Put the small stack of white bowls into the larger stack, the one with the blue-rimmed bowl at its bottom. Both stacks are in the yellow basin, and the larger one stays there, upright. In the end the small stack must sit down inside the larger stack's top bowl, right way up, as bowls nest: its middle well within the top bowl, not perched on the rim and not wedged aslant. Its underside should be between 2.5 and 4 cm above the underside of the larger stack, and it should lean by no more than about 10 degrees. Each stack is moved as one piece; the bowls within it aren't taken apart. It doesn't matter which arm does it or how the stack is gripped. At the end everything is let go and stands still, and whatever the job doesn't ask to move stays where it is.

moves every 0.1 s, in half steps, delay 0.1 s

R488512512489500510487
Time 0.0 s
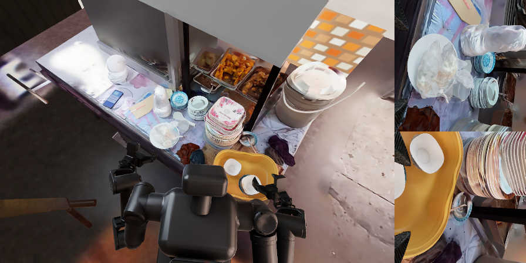C562 R591783337486558580598499518095e573743207 L432785378532557576593498463095e425774257

R477522522479498519487
R463520548472496527465e615600638
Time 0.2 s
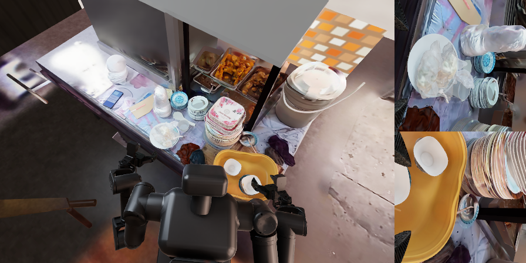C562 R588787337483563575598507517090e577747212 L432785378532557576593498463095e425774257

R459530561463496534470e622610698
R460528571461494534460e636558699
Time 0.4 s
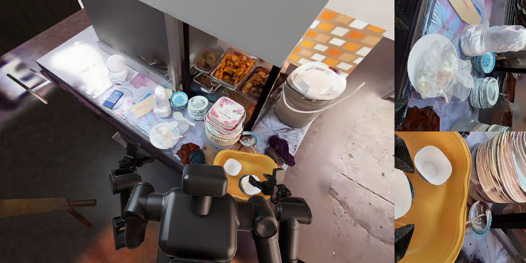C562 R583792339474571565597522514072e587755224 L432785378532557576593498463095e425774257

R461528577461494538468e633496666
R462544553455496539474e627456626
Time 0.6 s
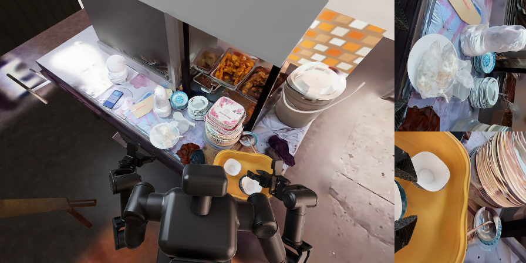C562 R579795345466574558593533514049e598761240 L432785378532557576593498463095e425774257

R468548543455496535486e616438608
R488542526469498519493e577446567
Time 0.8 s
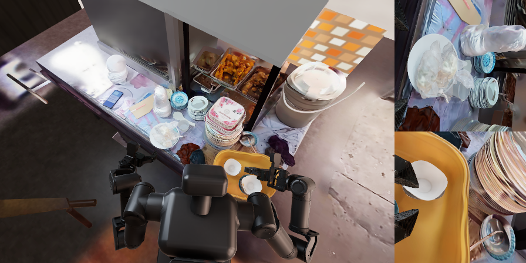C562 R574798350454575547587548510033e608757250 L432785378532557576593498463095e425774257

R498528512486498504500
R495510505
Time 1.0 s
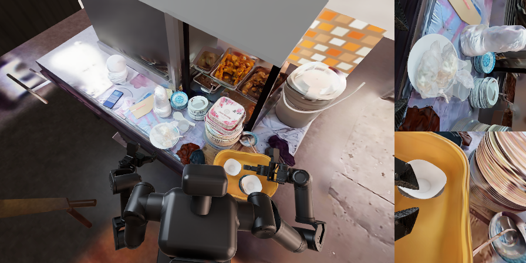C562 R573802352450577540585553505030e615753256 L432785378532557576593498463095e425774257

R499502504e508490499
Re508490497
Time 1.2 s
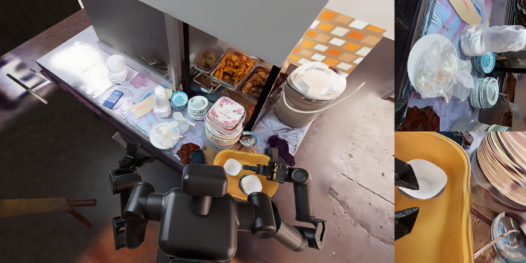C562 R573803353449577539584553505029e616752257 L432785378532557576593498463095e425774257

R501502496
R499502496
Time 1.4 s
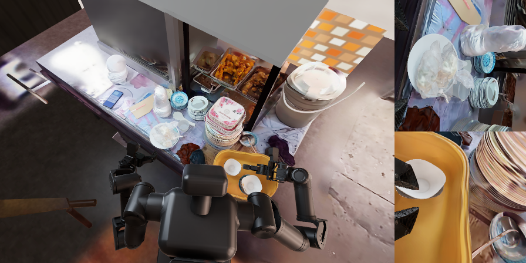C562 R573803353449577539584553505029e616751257 L432785378532557576593498463095e425774257

hold
hold
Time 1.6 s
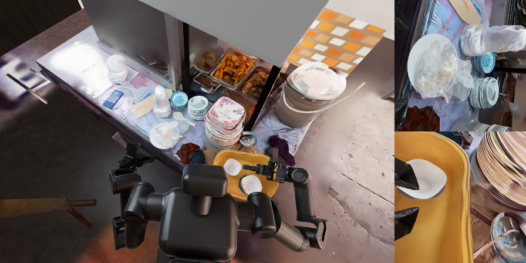C562 R573803353449577539584553505029e616751257 L432785378532557576593498463095e425774257

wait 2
R491512505
R483524511
R472532516500502500500e505496505
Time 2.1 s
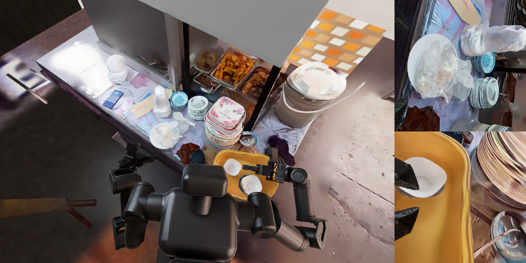C562 R571806354450577539585553505029e616752257 L432785378532557576593498463095e425774257

R471536521e507492509
R477536508500498498494
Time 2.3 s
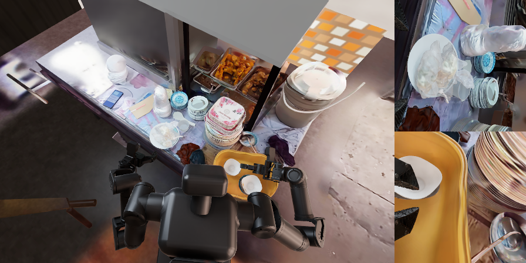C562 R569808356450577540585553504029e616752258 L432785378532557576593498463095e425774257

R481526509500498500494
R487514510500500502484
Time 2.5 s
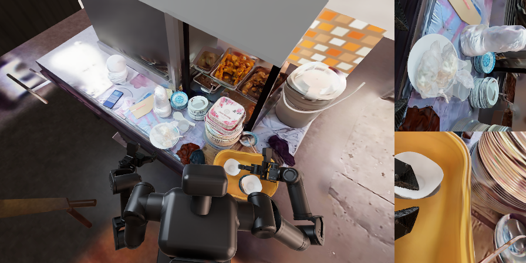C562 R567811356450577539585552505027e616752259 L432785378532557576593498463095e425774257

R493508507500500502487
R497504507500500500479e509492505
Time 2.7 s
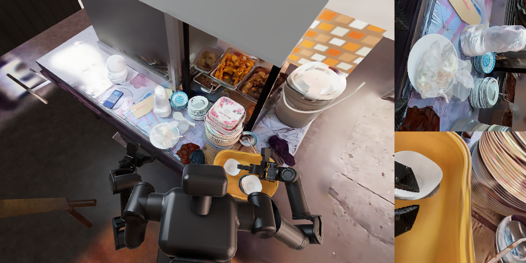C562 R566813357450577539585553505019e616753259 L432785378532557576593498463095e425774257

R499502504500500500485e510488502
R502500500500500500492
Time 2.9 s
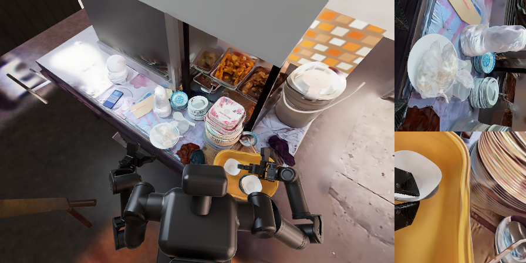C562 R566813358450577540585553505007e616752260 L432785378532557576593498463095e425774257

R504502499
R504482499
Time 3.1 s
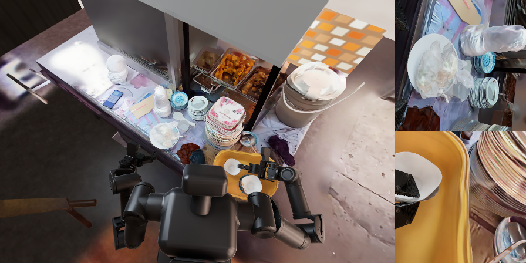C562 R565813358449576540584553505005e617752260 L432785378532557576593498463095e425774257

R504462499
R504436499
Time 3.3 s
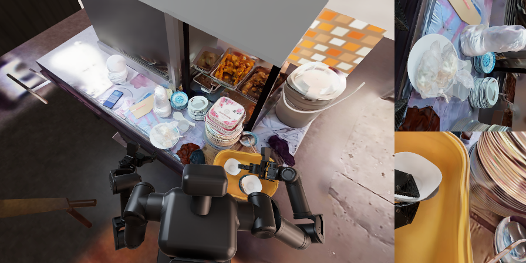C562 R566810358450577539585553505005e617751260 L432785378532557576593498463095e425774257

R507422495
R515432490
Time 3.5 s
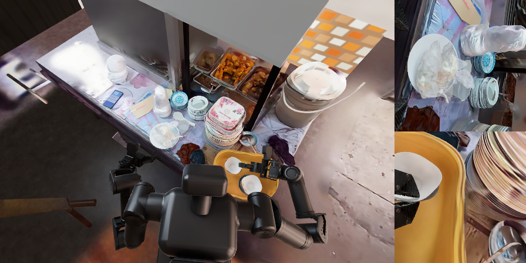C562 R566803357449577539584553505004e619748260 L432785378532557576593498463095e425774257

R520446485
R512474488e515472492
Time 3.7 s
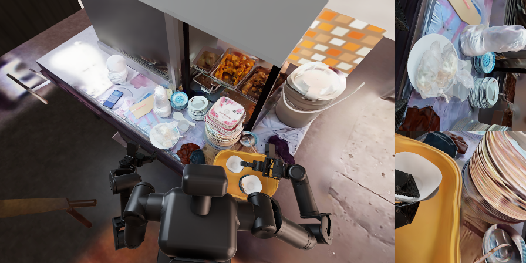C562 R567797356449576540584553505004e621745259 L432785378532557576593498463095e425774257

R505492495e510484498
hold
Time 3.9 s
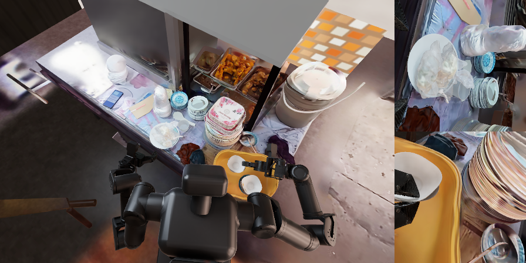C562 R568794355450577540585553505004e623743258 L432785378532557576593498463095e425774257

hold
hold
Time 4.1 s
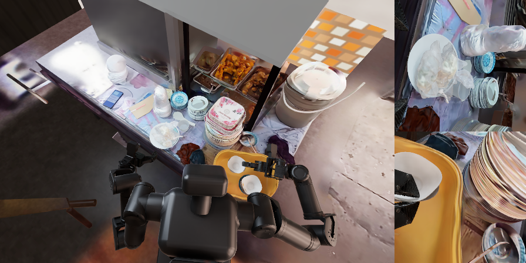C562 R568795355450577540585553505004e623742258 L432785378532557576593498463095e425774257

hold
R512494484500500498497
R527488467501500496497
R544488447503500491497
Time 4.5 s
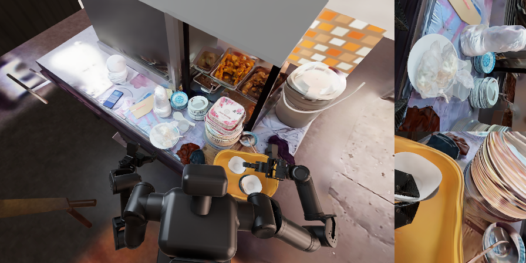C562 R570793353451577540585552506004e623742256 L432785378532557576593498463095e425774257

R554490433503502491497
R558494428503502491497e478486422
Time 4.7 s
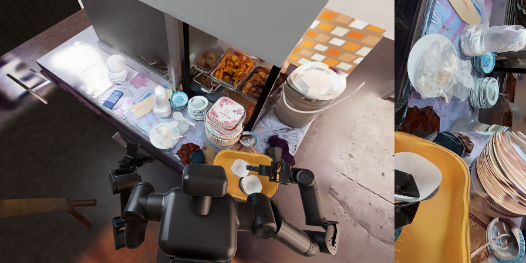C562 R575792347453579540587549507004e621742250 L432785378532557576593498463095e425774257

R560498430503502491497e476484421
R558516428500502488497
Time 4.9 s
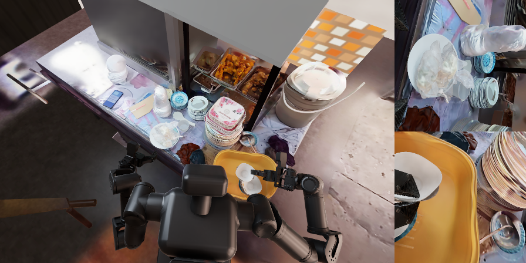C562 R581791340455579542588546508004e618742243 L432785378532557576593498463095e425774257

R551528435500504490497
R528534461
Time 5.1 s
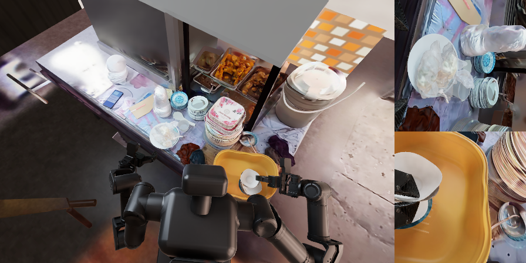C562 R587794333459581541591542508004e614743237 L432785378532557576593498463095e425774257

R512536488e478494461
R501532496e500466464
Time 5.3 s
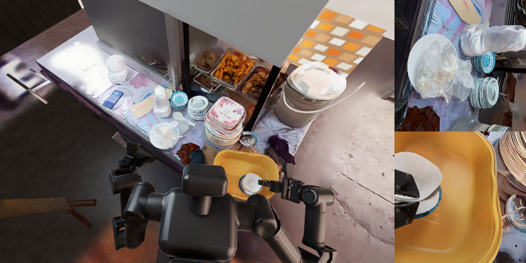C562 R590797331460580544591541507004e610745233 L432785378532557576593498463095e425774257

R498536484
R496524490
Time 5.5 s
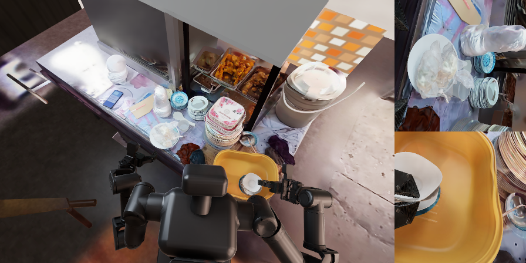C562 R590800330460581543591541507004e610743231 L432785378532557576593498463095e425774257

R497514496e514466486
R500506498e514466488
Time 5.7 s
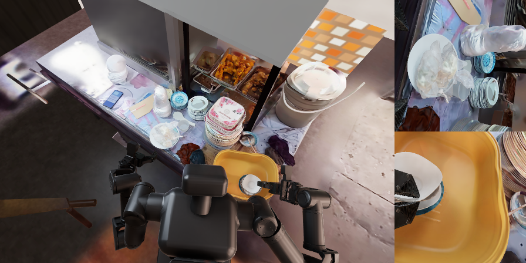C562 R590802330460581543591541507004e611741230 L432785378532557576593498463095e425774257

R500510488
R501504496
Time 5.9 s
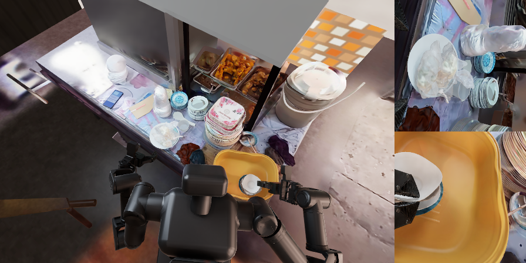C562 R589802329460581543591541507004e612738229 L432785378532557576593498463095e425774257

hold
hold
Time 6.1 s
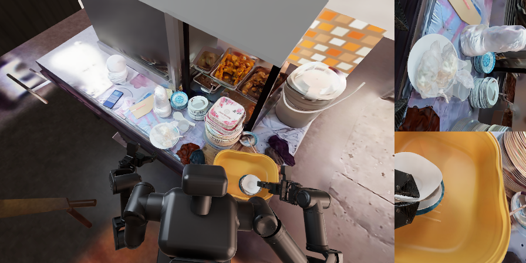C562 R590802329460581543591541507004e612738229 L432785378532557576593498463095e425774257

R498500498500500500514
R496500499500500500506
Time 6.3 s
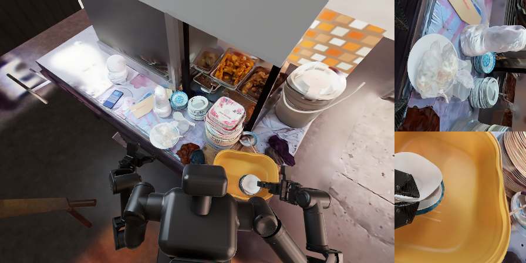C562 R589802329460581542591541507005e612738229 L432785378532557576593498463095e425774257

R496492501500500500518e513472494
R498484500500500500514e517462495
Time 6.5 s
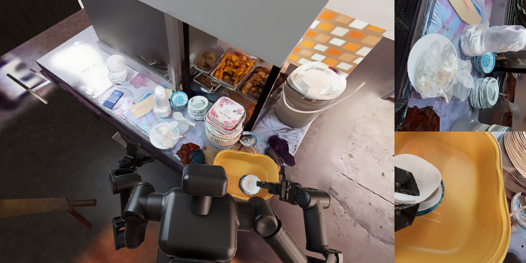C562 R589802329460581543591541507012e612737229 L432785378532557576593498463095e425774257

R510480496498500498530
R518474501500500500523
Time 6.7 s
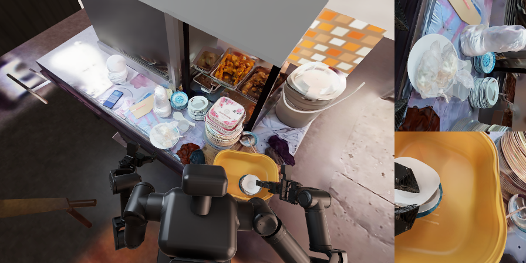C562 R589800330460581543591541507023e614734229 L432785378532557576593498463095e425774257

R535458493500500500536e515458494
R546446481500500498526e514446484
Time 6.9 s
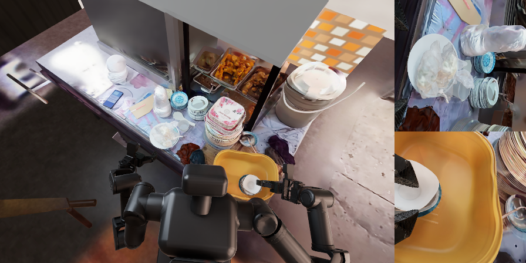C562 R590796330459580543590542508041e615731229 L432785378532557576593498463095e425774257

R552444470497500496537
R550442468498502498526
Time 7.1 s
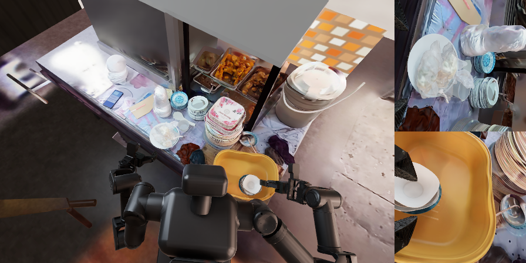C562 R595790327459581543591542508061e617727227 L432785378532557576593498463095e425774257

R539452478500502498529e499450480
R530466485502502498519e501444480
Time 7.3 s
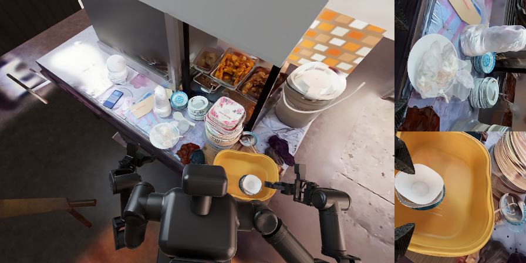C562 R600783325460580544591541508083e617722225 L432785378532557576593498463095e425774257

R516488483498500498512
R509500491498502498505
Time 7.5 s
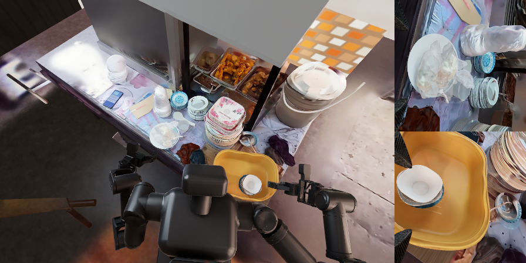C562 R601781324460581543591541508092e617718224 L432785378532557576593498463095e425774257

R501502496
hold
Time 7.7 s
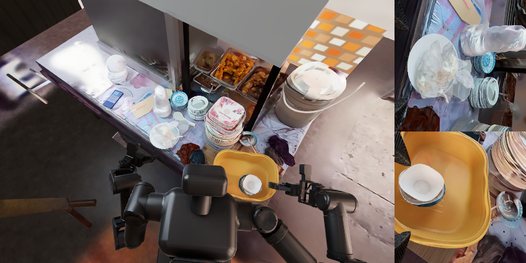C562 R602781323460581543591541507095e617717223 L432785378532557576593498463095e425774257

hold
hold
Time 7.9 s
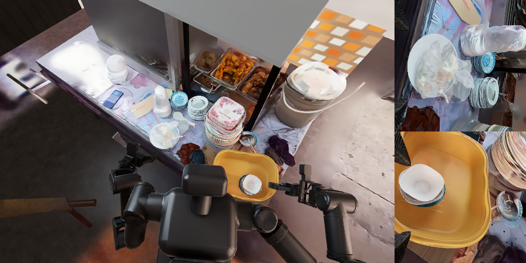C562 R602781323460581543591541507095e616717223 L432785378532557576593498463095e425774257

hold
hold
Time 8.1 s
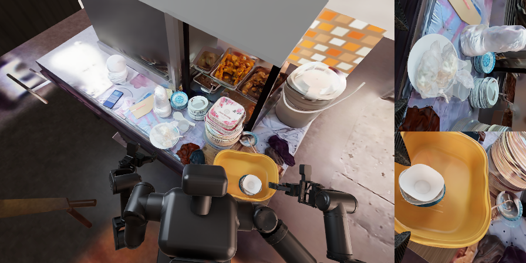C562 R602781323460581543591541507095e616717223 L432785378532557576593498463095e425774257

hold
hold
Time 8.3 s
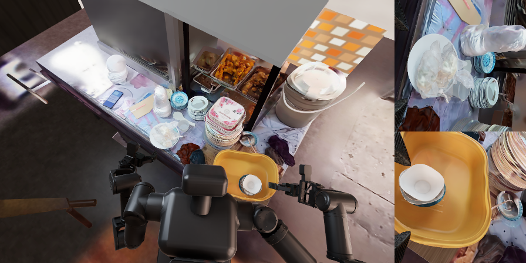C562 R602781323460581543591541507095e616717223 L432785378532557576593498463095e425774257

hold
hold
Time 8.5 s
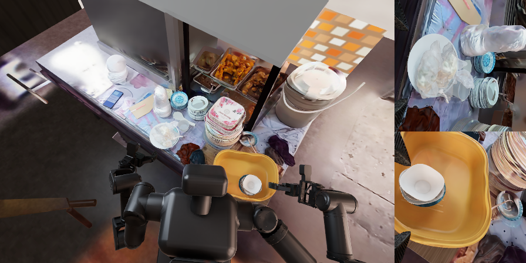C562 R602781323460581543591541507095e616717223 L432785378532557576593498463095e425774257

hold
hold
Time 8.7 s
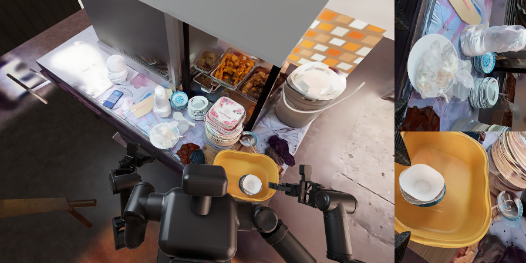C562 R602781323460581543591541507095e616717223 L432785378532557576593498463095e425774257

hold
hold
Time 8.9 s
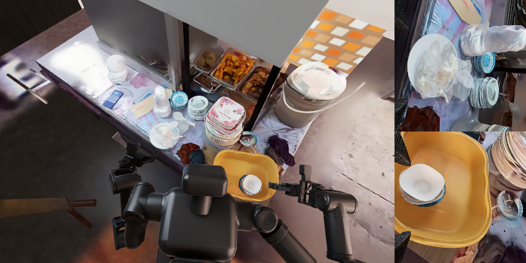C562 R602781323460581543591541507095e616717223 L432785378532557576593498463095e425774257

done
